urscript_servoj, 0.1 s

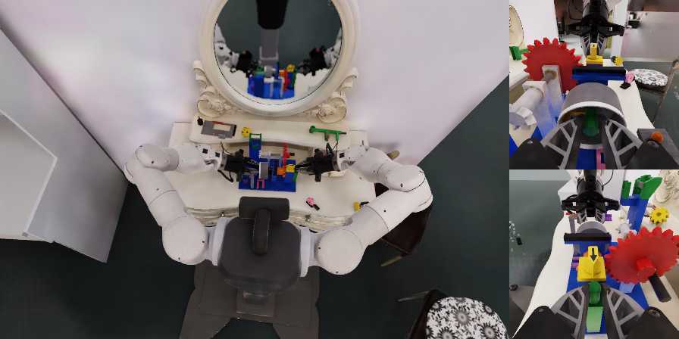R joints 19 -38 -61 -85 79 -30 50, 407 -147 118, 2 88 -48, 100 -2 0, 12. L joints -7 -51 54 -85 -84 -34 -38, 407 18 98, 0 -94 -34, -100 -1 2, 15. Camera -199 12 1242, 47 2 -88, 6 -100 1
servoj([0.3235, -0.6638, -1.0594, -1.4750, 1.3716, -0.5289, 0.8737]) # right
rq_move(217) # right
servoj([-0.1201, -0.8947, 0.9455, -1.4882, -1.4636, -0.5958, -0.6600]) # left
rq_move(210) # left

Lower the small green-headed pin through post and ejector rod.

rq_move(177) # right
rq_move(255) # left
